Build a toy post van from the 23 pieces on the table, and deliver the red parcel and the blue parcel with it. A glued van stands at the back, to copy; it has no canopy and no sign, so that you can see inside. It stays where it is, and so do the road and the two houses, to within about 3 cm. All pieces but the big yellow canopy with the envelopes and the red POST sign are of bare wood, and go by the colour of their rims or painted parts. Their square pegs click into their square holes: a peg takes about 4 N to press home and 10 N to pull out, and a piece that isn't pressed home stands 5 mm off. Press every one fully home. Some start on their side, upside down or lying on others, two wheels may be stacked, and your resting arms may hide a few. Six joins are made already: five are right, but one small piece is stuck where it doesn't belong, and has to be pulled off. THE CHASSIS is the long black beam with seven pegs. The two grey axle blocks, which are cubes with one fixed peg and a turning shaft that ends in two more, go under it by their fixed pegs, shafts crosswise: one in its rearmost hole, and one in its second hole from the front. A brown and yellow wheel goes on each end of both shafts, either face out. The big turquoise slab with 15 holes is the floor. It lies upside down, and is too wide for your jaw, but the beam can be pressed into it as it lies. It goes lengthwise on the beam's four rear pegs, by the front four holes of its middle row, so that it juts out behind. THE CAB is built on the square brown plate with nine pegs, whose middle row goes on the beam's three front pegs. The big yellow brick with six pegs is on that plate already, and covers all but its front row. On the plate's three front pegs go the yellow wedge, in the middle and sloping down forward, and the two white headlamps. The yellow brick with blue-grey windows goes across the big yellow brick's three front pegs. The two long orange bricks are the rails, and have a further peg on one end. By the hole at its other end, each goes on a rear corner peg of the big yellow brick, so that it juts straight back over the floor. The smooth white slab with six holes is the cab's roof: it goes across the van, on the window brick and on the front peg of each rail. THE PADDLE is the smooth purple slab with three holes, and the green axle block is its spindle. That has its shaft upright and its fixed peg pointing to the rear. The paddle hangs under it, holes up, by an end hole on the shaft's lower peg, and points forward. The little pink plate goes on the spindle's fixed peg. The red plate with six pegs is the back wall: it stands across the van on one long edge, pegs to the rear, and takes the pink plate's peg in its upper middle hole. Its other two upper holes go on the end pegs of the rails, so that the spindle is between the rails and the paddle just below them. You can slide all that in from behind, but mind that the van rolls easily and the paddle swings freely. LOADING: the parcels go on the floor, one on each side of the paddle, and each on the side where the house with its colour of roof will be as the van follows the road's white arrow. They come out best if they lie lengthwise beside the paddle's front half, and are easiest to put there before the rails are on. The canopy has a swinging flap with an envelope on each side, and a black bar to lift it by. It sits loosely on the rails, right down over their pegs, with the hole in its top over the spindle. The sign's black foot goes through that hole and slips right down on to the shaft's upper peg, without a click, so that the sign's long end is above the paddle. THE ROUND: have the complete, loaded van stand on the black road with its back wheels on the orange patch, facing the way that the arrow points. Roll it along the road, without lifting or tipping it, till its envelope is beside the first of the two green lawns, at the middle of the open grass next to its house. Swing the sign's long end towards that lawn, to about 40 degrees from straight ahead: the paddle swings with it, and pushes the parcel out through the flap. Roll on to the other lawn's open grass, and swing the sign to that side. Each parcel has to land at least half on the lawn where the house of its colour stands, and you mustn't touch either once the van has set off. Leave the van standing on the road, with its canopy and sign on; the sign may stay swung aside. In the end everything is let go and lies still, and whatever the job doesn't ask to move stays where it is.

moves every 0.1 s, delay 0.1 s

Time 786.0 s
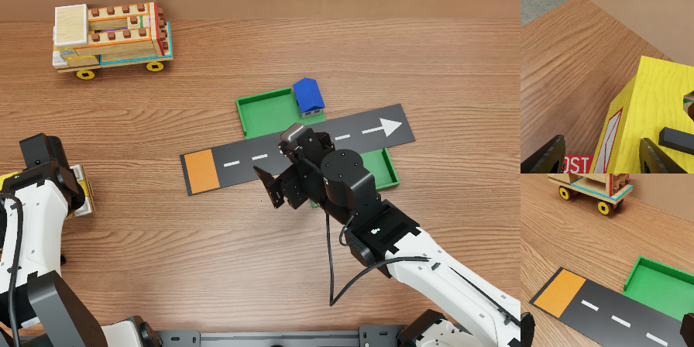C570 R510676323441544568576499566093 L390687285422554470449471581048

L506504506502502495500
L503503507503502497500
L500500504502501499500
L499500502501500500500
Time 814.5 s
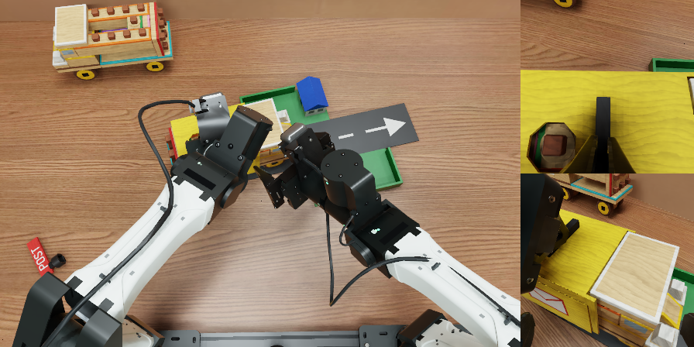C570 R510676323441544568576499566093 L482682336481570569596500527009

L499501499
L499501499
L499501499
L499501499
L499501499
L499501499
L499501499
L498501499
L499499499
L500497499
L499494500
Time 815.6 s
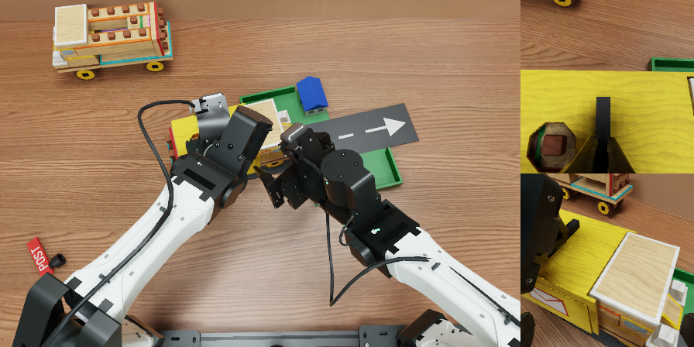C570 R510676323441544568576499566093 L482682335482571569596499526009

L500490501
L500484502
L500478503
L499470505504500501492
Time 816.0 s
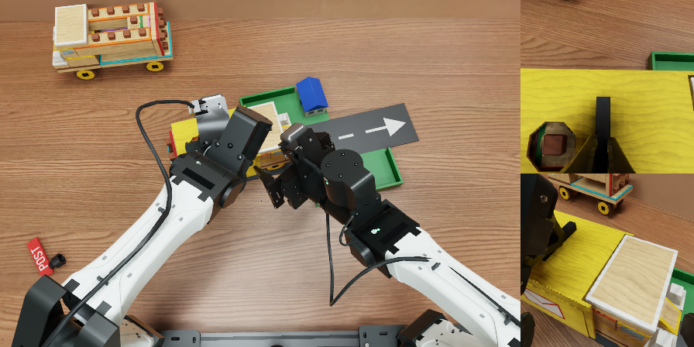C570 R510676323441544568576499566093 L483682333483574565597499526009

L498462508506499501492
L497456510507499502491
L497450514510499502491
L496449517512498502491
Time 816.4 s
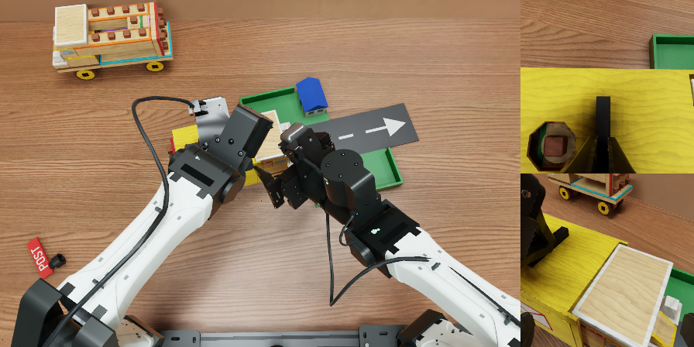C570 R510676323441544568576499566093 L483681330485579559597501524009

L495447521514497502491
L493450522516496503491
L492455522516496503491
L489458522516495504491
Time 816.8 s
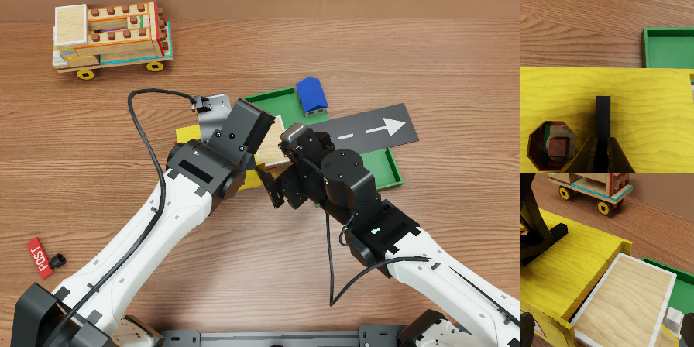C570 R510676323441544568576499566093 L485679329488581558598499522009

L489458523516495504492
L489458523516495504492
L489458523516495504492
L487462521515494505492
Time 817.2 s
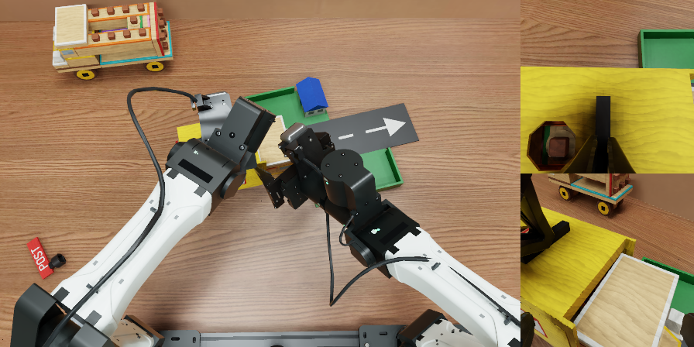C570 R510676323441544568576499566093 L487675331490579560598496521009

L483472516513493507492
L482482511509493508492
L482488508507493508492
L484491506506494507492
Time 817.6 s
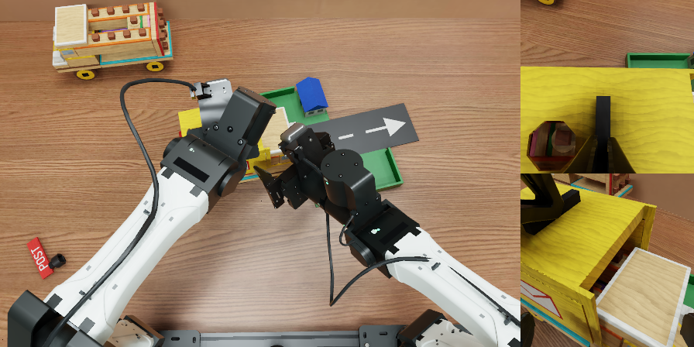C570 R510676323441544568576499566093 L487670333491576565598495520009

L484492505505494507492
L485492505505494507492
L485493505505493506491
L487493504505494505491
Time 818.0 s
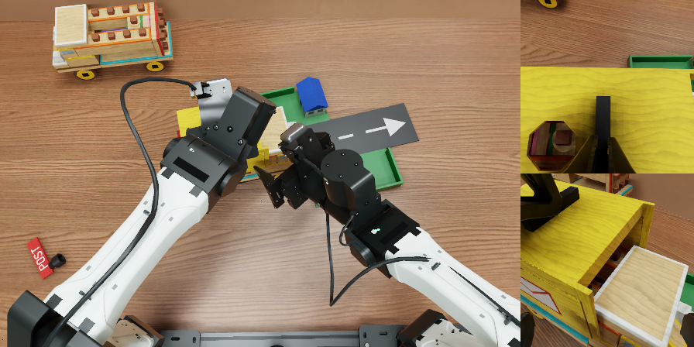C570 R510676323441544568576499566093 L486670334488574566598497521009

L490495503504495504491
L494497502502497502491
L497499501
hold
